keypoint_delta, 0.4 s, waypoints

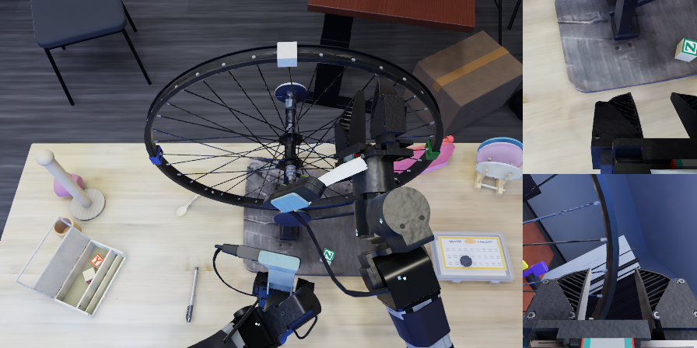R 141 490 404, -2 -30 95, 34 -90 -28, 56. L 35 997 268, 17 68 71, 98 -2 -22, 54. Camera 1117, -2 88 48, 100 3 0

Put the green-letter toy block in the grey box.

R500500500502496499499504501 L546500508530477500526479520
